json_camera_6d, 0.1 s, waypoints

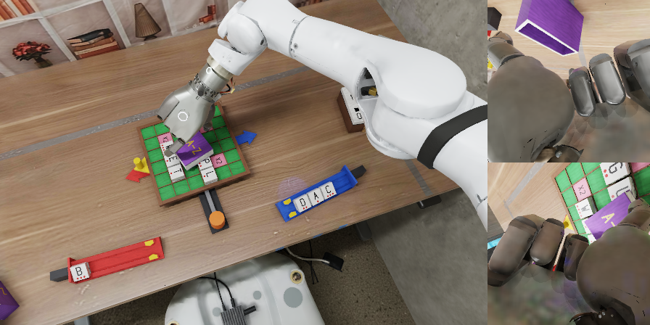R -136 -68 771, -30 2 95, 80 -53 27, 91, tips -77 -113 230, -74 -222 229, -30 -138 133, -6 -138 135, 8 -150 123. L -536 274 647, 35 2 94, -74 -60 30, 94, tips -80 113 220, -84 227 218, -35 150 122, -17 156 123, 5 158 114. Camera 783, 0 -44 -90
{"right": {"position": [-0.136, -0.068, 0.771], "rotation": [-0.515, -0.845, -0.144, 0.802, -0.534, 0.266], "gripper": 0.091, "thumb": [-0.077, -0.113, 0.230], "index": [-0.074, -0.222, 0.229], "middle": [-0.030, -0.138, 0.133], "ring": [-0.006, -0.138, 0.135], "little": [0.008, -0.150, 0.123]}, "left": {"position": [-0.536, 0.274, 0.647], "rotation": [-0.569, 0.798, 0.195, -0.742, -0.602, 0.296], "gripper": 0.094, "thumb": [-0.080, 0.113, 0.220], "index": [-0.084, 0.227, 0.218], "middle": [-0.035, 0.150, 0.122], "ring": [-0.017, 0.156, 0.123], "little": [0.005, 0.158, 0.114]}}

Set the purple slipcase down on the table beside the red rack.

{"right": {"position": [-0.135, -0.068, 0.770], "rotation": [-0.511, -0.848, -0.145, 0.804, -0.530, 0.270], "gripper": 0.094, "thumb": [-0.077, -0.114, 0.230], "index": [-0.074, -0.222, 0.229], "middle": [-0.030, -0.138, 0.133], "ring": [-0.006, -0.138, 0.135], "little": [0.008, -0.150, 0.123]}, "left": {"position": [-0.536, 0.281, 0.661], "rotation": [-0.567, 0.800, 0.198, -0.746, -0.600, 0.290], "gripper": 0.094, "thumb": [-0.080, 0.113, 0.220], "index": [-0.084, 0.227, 0.218], "middle": [-0.035, 0.150, 0.122], "ring": [-0.017, 0.156, 0.123], "little": [0.005, 0.158, 0.114]}}
